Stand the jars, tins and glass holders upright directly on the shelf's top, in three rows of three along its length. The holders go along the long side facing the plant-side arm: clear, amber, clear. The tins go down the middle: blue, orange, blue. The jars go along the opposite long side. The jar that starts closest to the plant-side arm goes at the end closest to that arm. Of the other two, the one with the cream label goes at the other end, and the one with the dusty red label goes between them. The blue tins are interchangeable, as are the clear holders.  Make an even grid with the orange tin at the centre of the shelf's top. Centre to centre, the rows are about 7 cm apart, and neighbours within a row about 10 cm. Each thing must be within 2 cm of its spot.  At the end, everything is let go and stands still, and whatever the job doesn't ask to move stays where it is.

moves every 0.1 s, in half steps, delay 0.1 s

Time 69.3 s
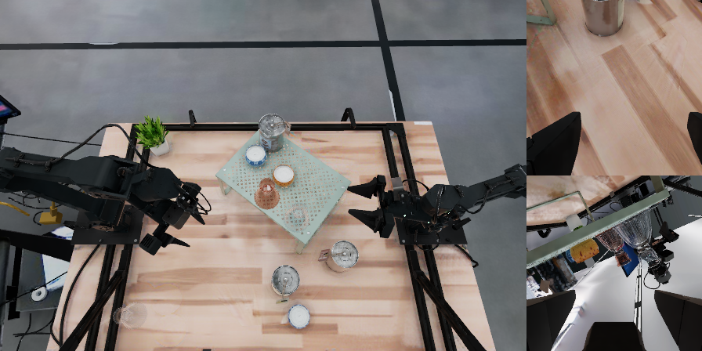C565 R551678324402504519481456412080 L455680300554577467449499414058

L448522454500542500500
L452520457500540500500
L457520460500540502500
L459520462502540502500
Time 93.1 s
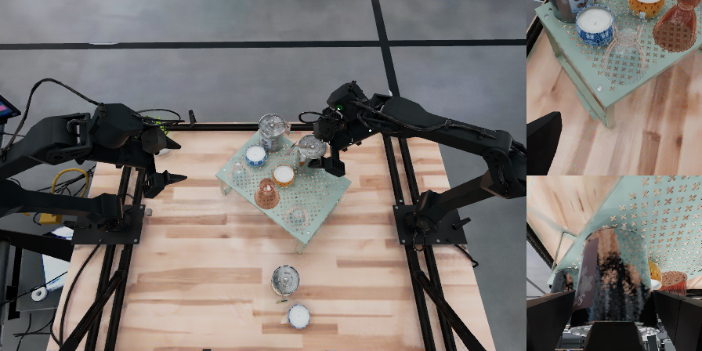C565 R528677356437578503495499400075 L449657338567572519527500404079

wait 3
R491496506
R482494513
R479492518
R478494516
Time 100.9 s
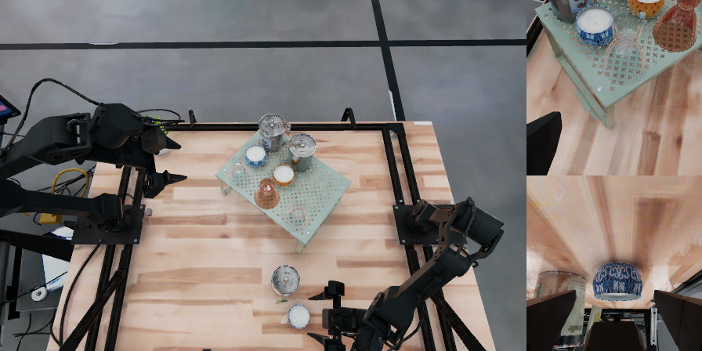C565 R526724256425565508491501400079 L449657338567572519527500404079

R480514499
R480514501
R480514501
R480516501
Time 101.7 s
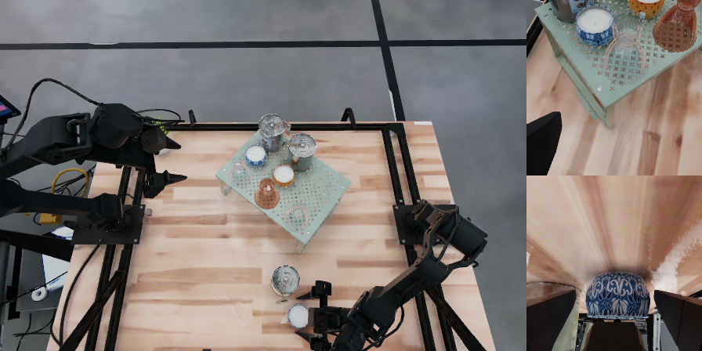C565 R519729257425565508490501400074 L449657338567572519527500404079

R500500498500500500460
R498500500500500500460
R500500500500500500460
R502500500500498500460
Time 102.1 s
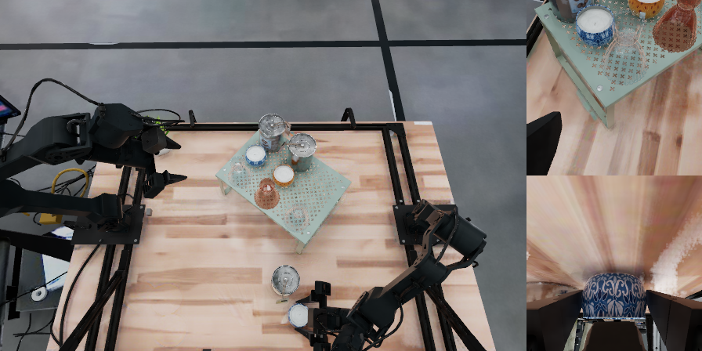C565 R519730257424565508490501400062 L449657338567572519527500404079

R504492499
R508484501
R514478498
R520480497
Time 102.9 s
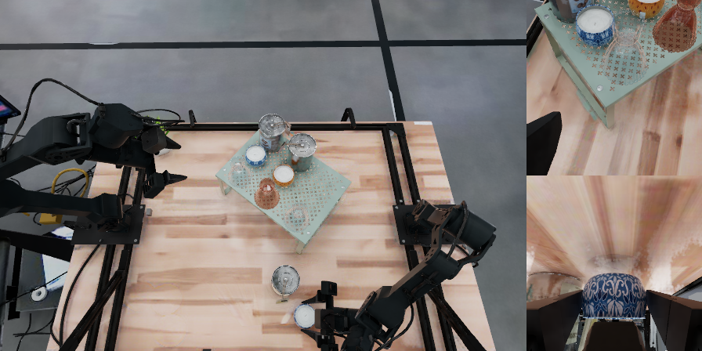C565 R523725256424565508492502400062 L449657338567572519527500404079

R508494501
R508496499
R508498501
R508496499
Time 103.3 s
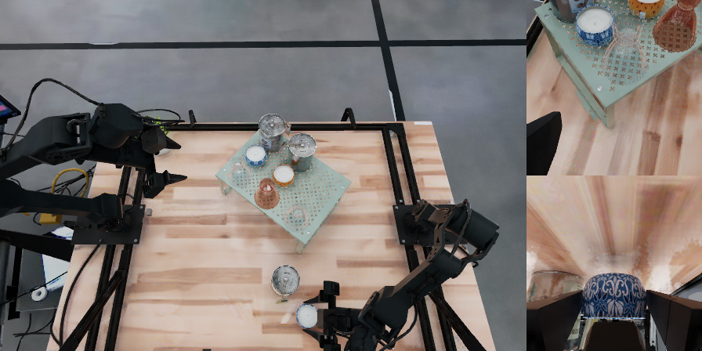C565 R524725256424565508492502400062 L449657338567572519527500404079

R508496499
R508494499
R508496501
R508496499
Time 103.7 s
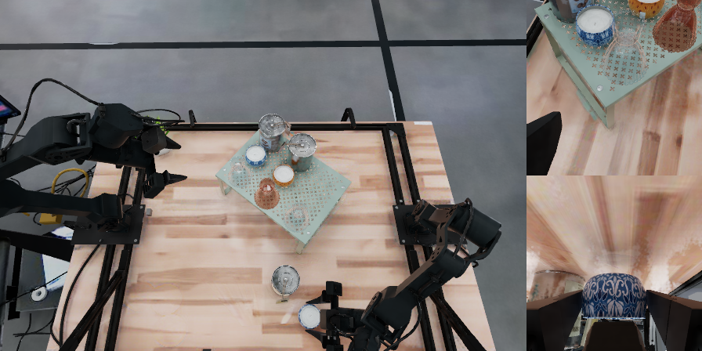C565 R526724256424565508492502400062 L449657338567572519527500404079

R504498499
hold
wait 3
R501494504
R500482510500500498490
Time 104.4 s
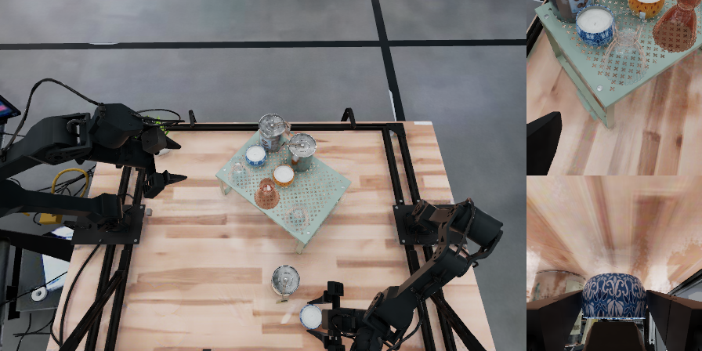C565 R526723256424565508492502400062 L449657338567572519527500404079

R499466520499496496490
R501448532499492496490
R505436542499490496490
R510428551499488496490
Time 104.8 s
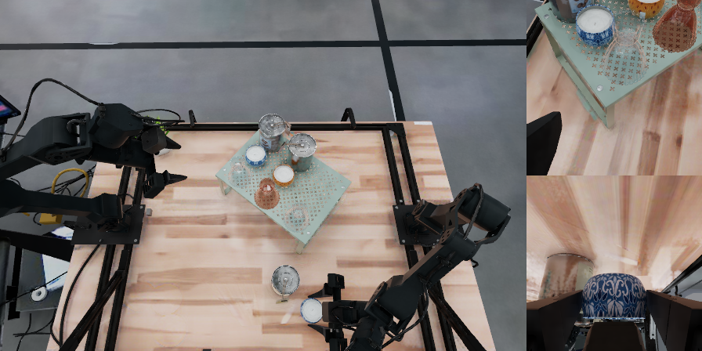C565 R526715261425566505494501400062 L449657338567572519527500404079

R518426562499488494490
R525422567499486496490
R534426569500484498490
R540432570500484500490
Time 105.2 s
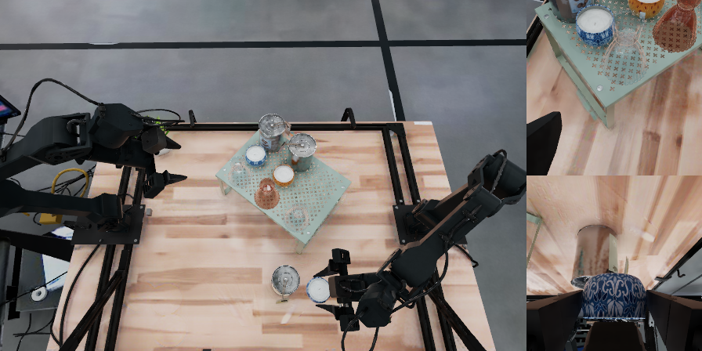C565 R531698274427569497504500400062 L449657338567572519527500404079

R548442569500484502490
R551450565500482502490
R552460558501482504490
R550468548501484504490
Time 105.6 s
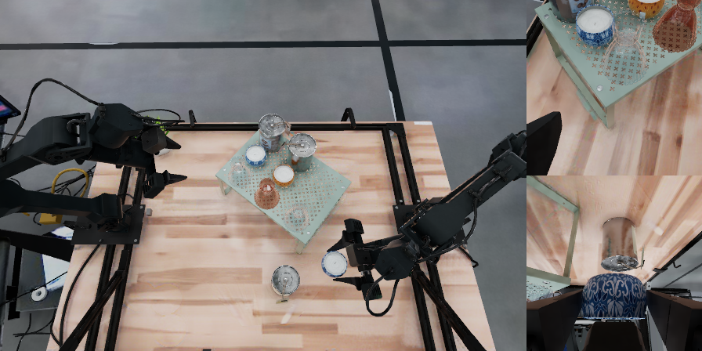C565 R539688286427568489514499401062 L449657338567572519527500404079

R547476539501486504490
R540484532501490504490
R530490521503492504490
R516496514
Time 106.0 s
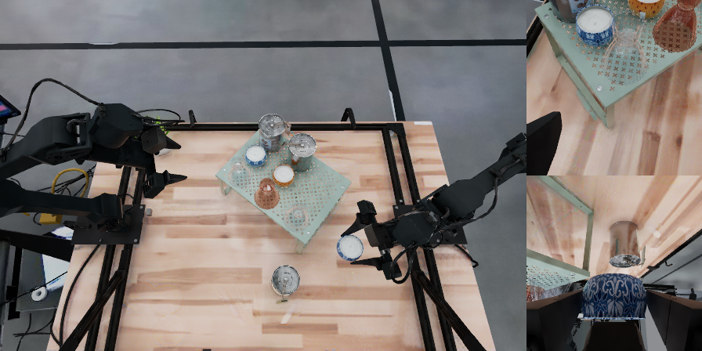C565 R548683293427566483523500403062 L449657338567572519527500404079

R507498505
hold
hold
hold
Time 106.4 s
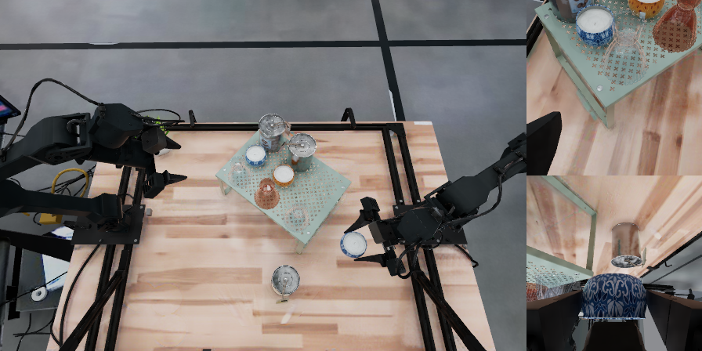C565 R549683295426565483524501403062 L449657338567572519527500404079

hold
R495500509
R489498518
R485498523
R485498523
R485498523
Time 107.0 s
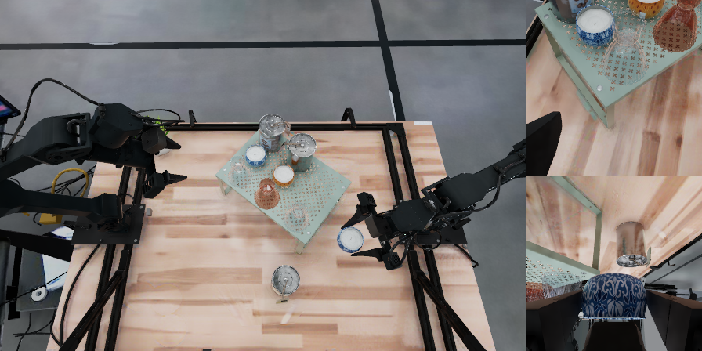C565 R547683298426565482524500403062 L449657338567572519527500404079

R487498522
R487498522
R485500523
R485498523
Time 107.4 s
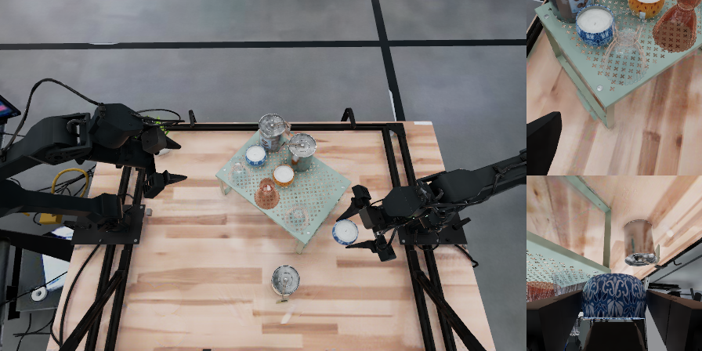C565 R545682303426565482523500403062 L449657338567572519527500404079

R485498523500498502490
R485498523
R485500523
R486500525
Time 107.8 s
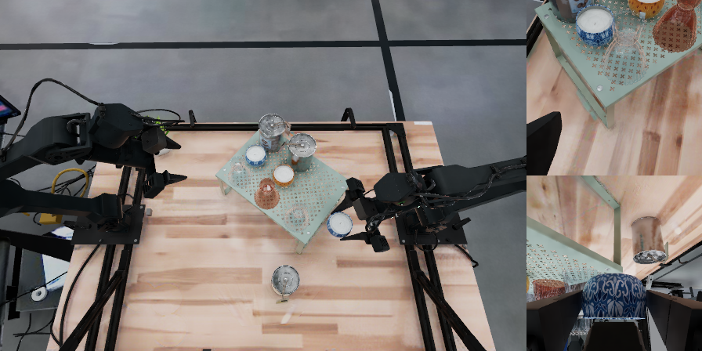C565 R542682307426565481524500403062 L449657338567572519527500404079

R485500523
R486500525
R486500525
R485500523502500500490
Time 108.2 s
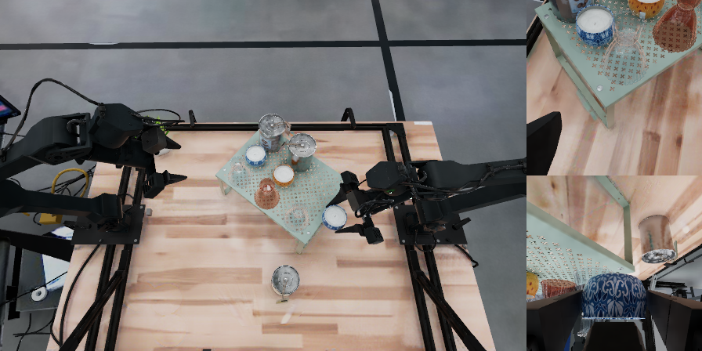C565 R539682312426565481524499403062 L449657338567572519527500404079

R485500523
R485500523
R485500523
R485502523
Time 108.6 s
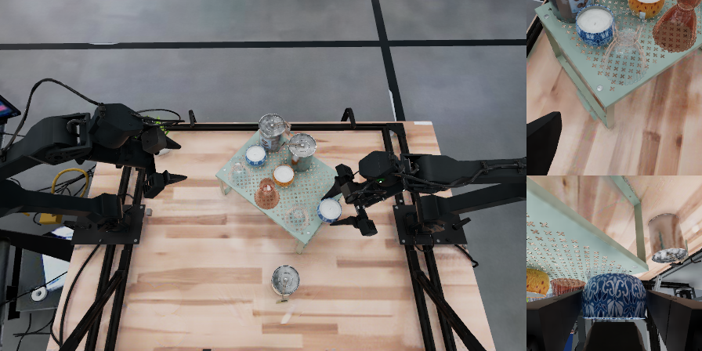C565 R536682317426565482524500403062 L449657338567572519527500404079

R486502525
R488502524
R485502523
R485506523
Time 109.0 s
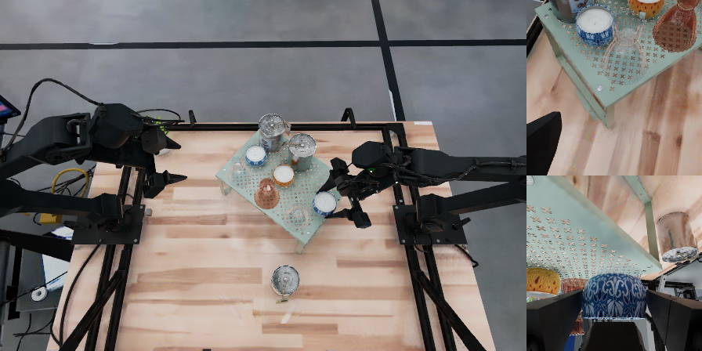C565 R533683322426565481524499403062 L449657338567572519527500404079

R486506525
R488506524
R487510520
R487514520
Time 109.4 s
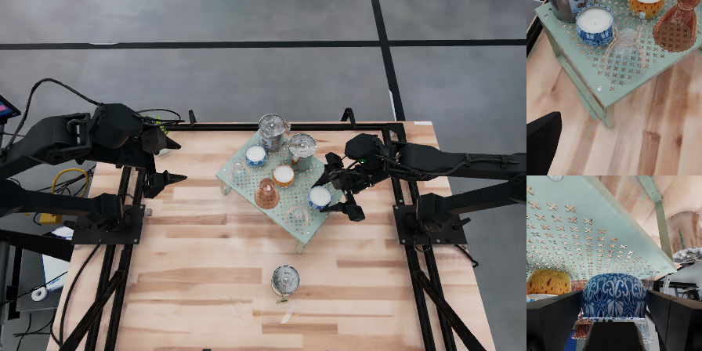C565 R531684326426565481524499403062 L449657338567572519527500404079

R488516516
R494522513
R495526507
R497526505
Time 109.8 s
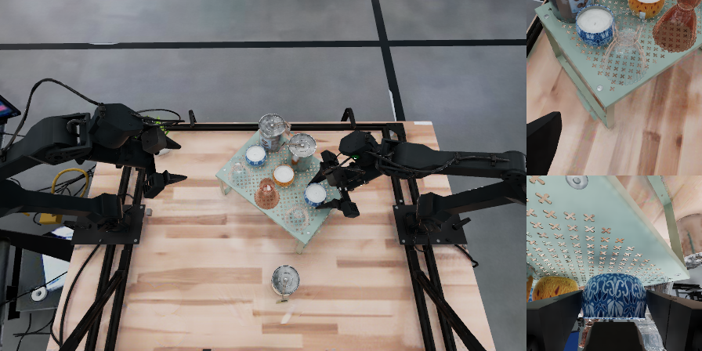C565 R529688329426565481524499403062 L449657338567572519527500404079

R498520502
R500510500502500500514
R500506500502500500512
R500502500500500500511
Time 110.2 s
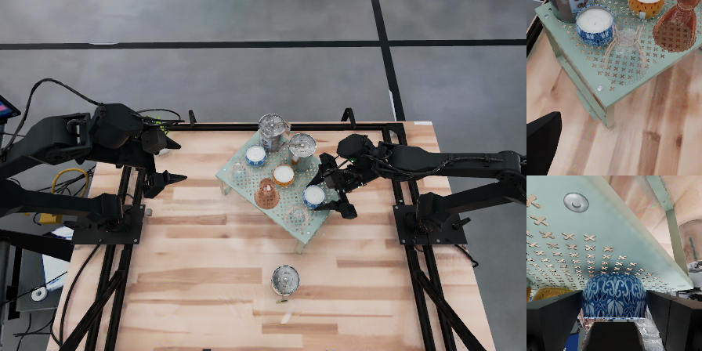C565 R529691329426565481524499403067 L449657338567572519527500404079

hold
hold
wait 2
R508494501
R517488503
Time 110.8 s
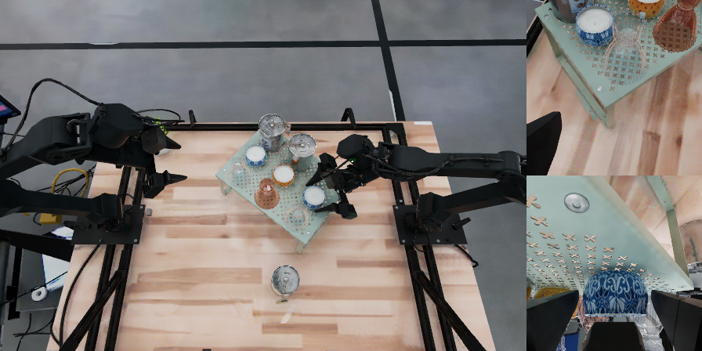C565 R529691329426565482524500403073 L449657338567572519527500404079

R521482505
R521482505
R519482505
R519480505
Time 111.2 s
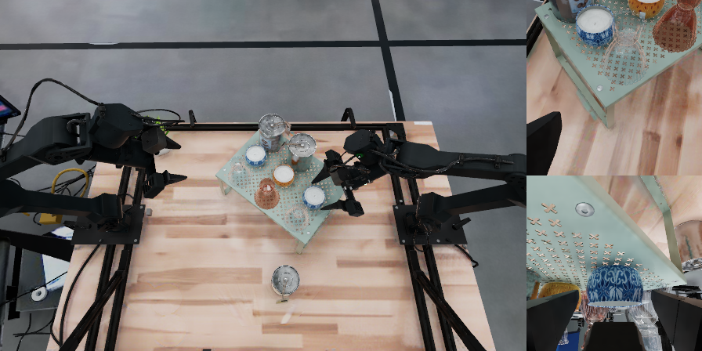C565 R533688330426565481524499403073 L449657338567572519527500404079

R517480503
R517480503
R515478504500500500507
R513476504500500500507
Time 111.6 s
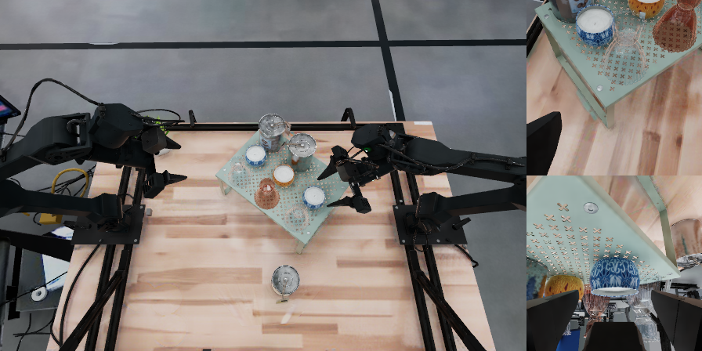C565 R536684331426565481524499403075 L449657338567572519527500404079

R508472501
R506472501
R504484501
R500494500
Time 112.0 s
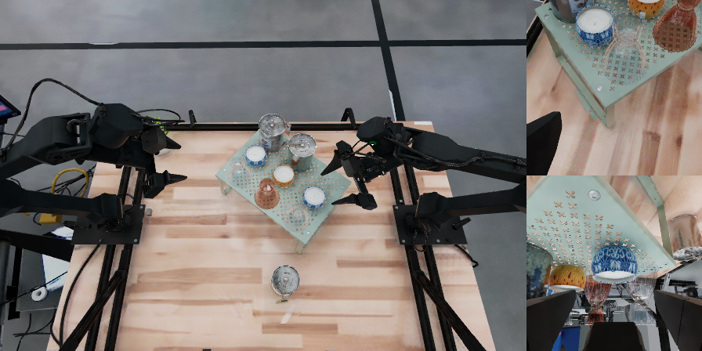C565 R538679331426565481524499403079 L449657338567572519527500404079

hold
hold
R498498500
R493494497501498496500
R485484492503492493500
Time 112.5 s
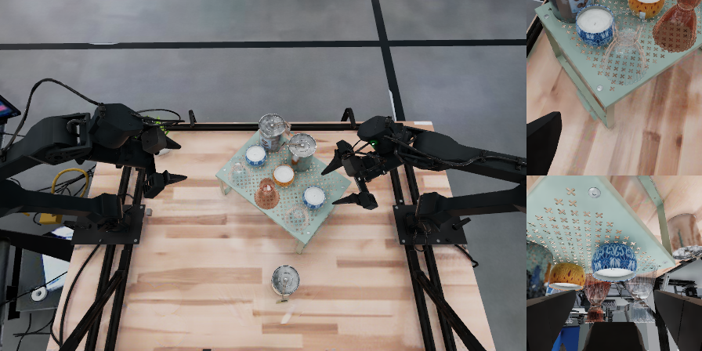C565 R538678331426565481525499403079 L449657338567572519527500404079

R478478487505488491500
R471474484507488491500
R464474480506484487500
R460472476508482485500
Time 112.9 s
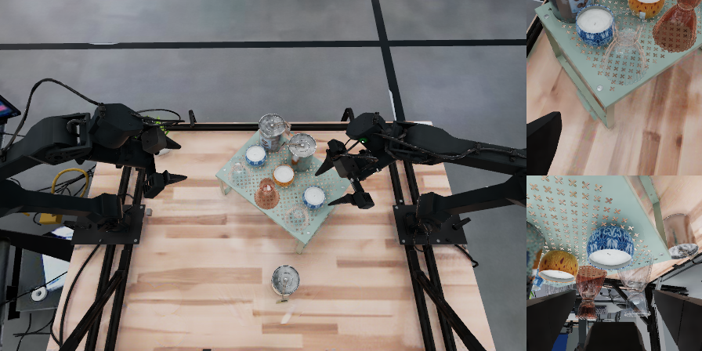C565 R533674328432570477532500405079 L449657338567572519527500404079

R456472469510478484500
R453474463510476484500
R453478461511476482500
R456482454511474482500
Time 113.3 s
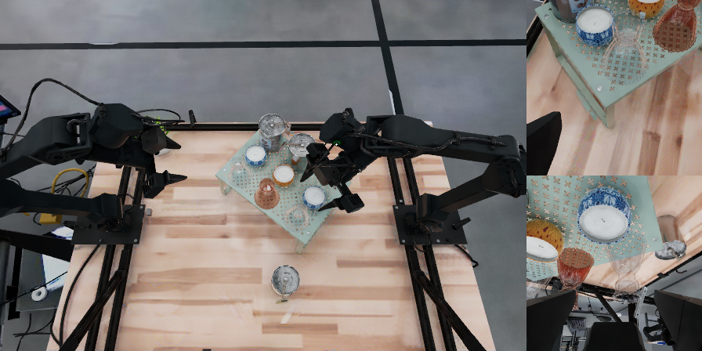C565 R523669320447580471548501413079 L449657338567572519527500404079

R459488450513474482500
R461494448513474482500
R465498447512474484500
R471504448512474484500
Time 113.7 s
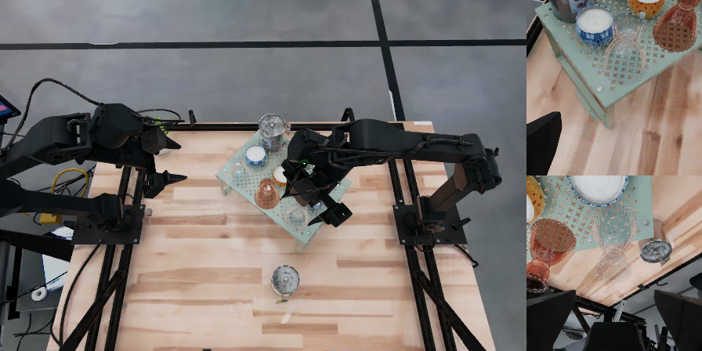C565 R515667310463588470564501423079 L449657338567572519527500404079

R477506449512476486500
R482508454510478488500
R487508460509480490500
R493508467509484492500
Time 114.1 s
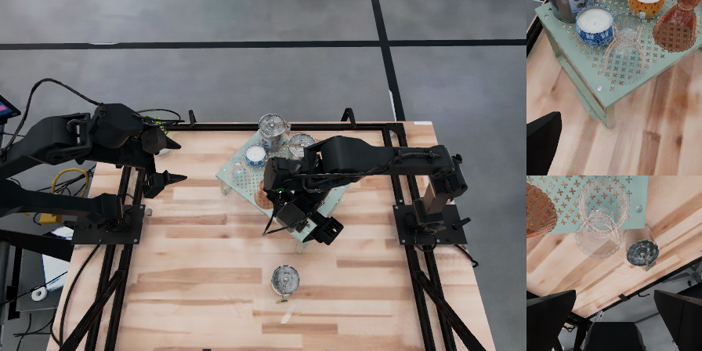C565 R511669301475592471574500433079 L449657338567572519527500404079

R496506476507488495500
R498506486504494497500
R499502494
hold
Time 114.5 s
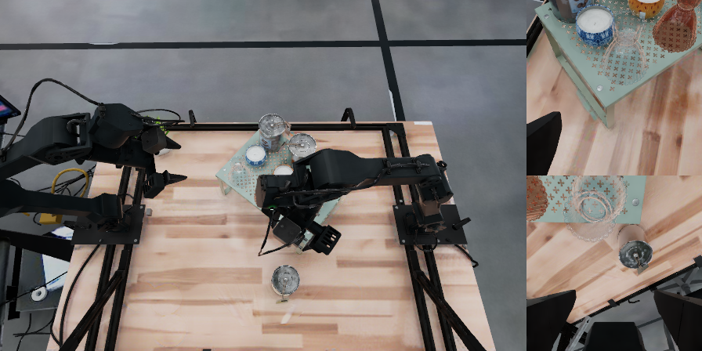C565 R511670297480594473579499439079 L449657338567572519527500404079

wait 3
R498508498502498498500
R494528491504496497500
R495558483505492495500
R500582478505488495500
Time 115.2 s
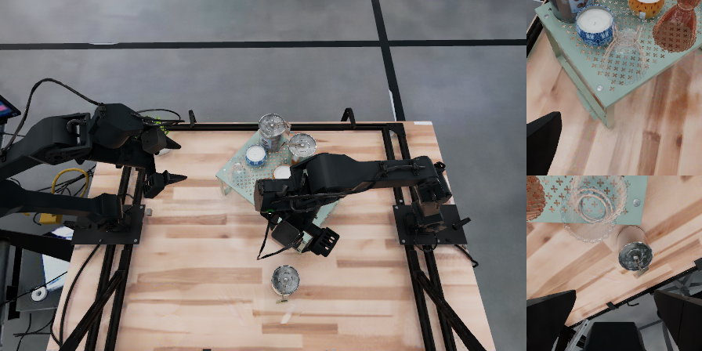C565 R510674296482595474580499440079 L449657338567572519527500404079

R506598475507486495500
R514604475509486494500
R522604476509486494500
R527594481510488496500
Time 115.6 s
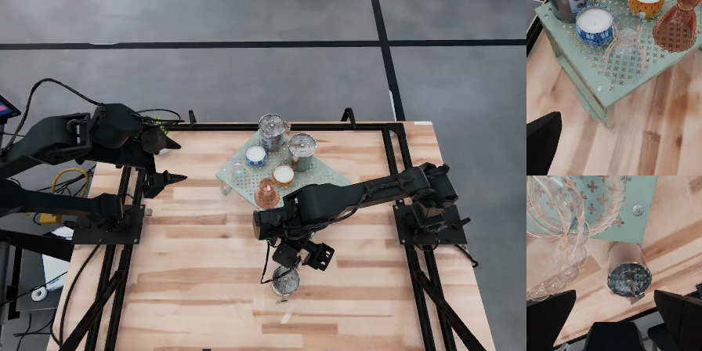C565 R513694291488597478585498448079 L449657338567572519527500404079

R526574488508490497500
R519544493504494497500
R510518496
hold
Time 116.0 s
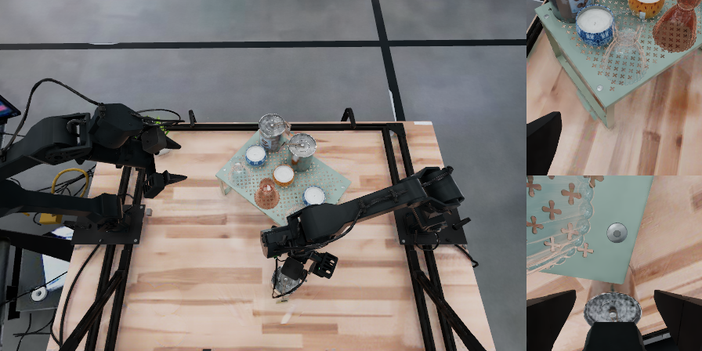C565 R518707288492598481588498453079 L449657338567572519527500404079

hold
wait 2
R495504493
R491510485
R489516482
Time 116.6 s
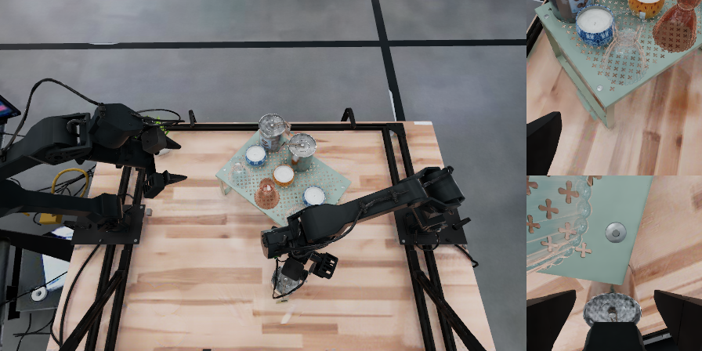C565 R517707288492598481588499453079 L449657338567572519527500404079

R490520486
R490520486
R490520487
R491520485
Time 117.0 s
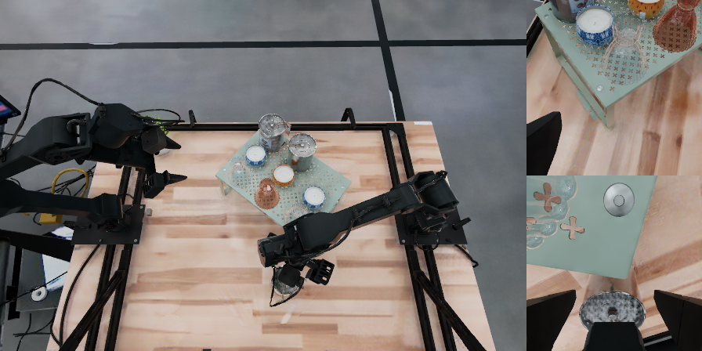C565 R516711285492598481588499453079 L449657338567572519527500404079

R493522485
R491522483
R491520481
R489516484
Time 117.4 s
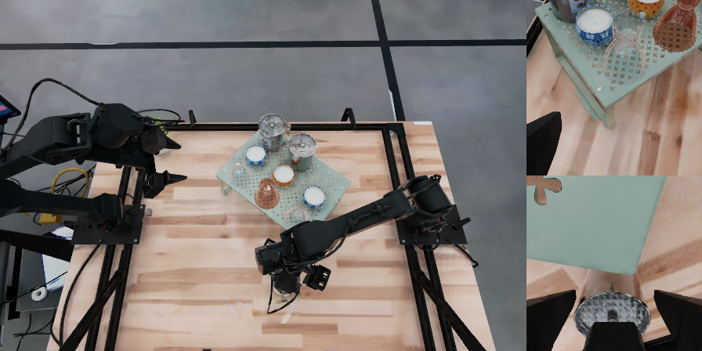C565 R514715282492598481588499453079 L449657338567572519527500404079

R489514482
R489512480
R489508480
R494504487500500502460
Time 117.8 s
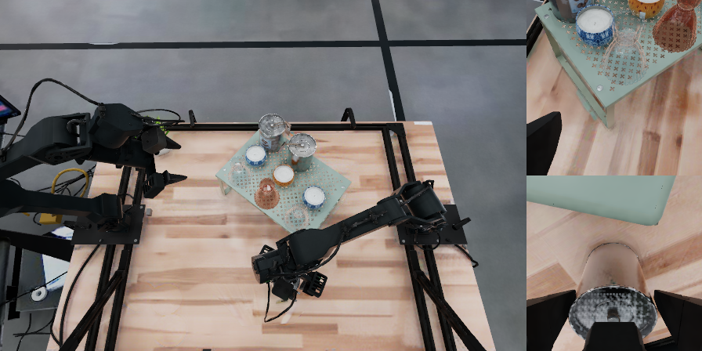C565 R512718278492598482588499453079 L449657338567572519527500404079

R497500496500500502460
R500502500500500500460
R500502500500500500460
R500502500500500500460
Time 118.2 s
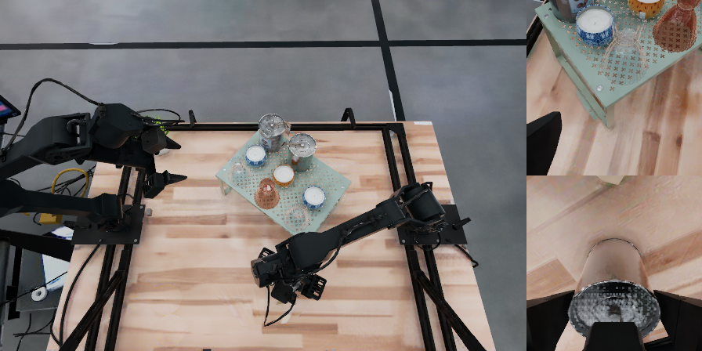C565 R511718277491598482588500453075 L449657338567572519527500404079

R502488500
R502476500
R502470500
R500470500
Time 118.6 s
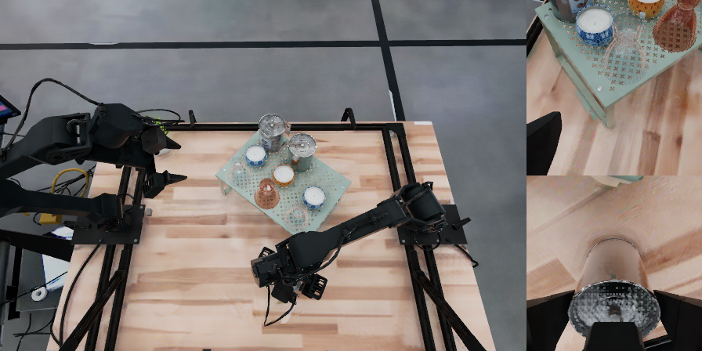C565 R512716277492598482588499453075 L449657338567572519527500404079

R506472499
R510474500
R512472500
R514472500498502502490
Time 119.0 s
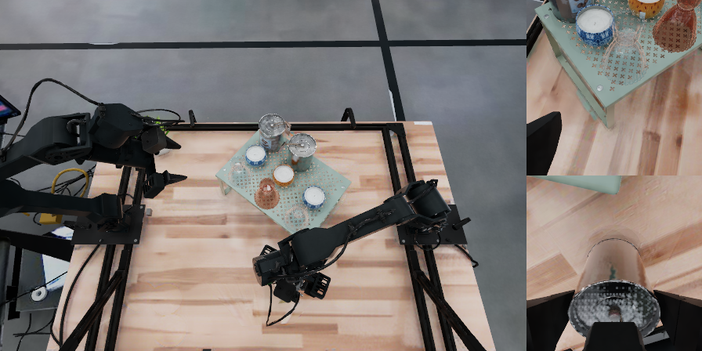C565 R513711277491598482588499453075 L449657338567572519527500404079

R516472499
R514472500
R510478498
R511478502
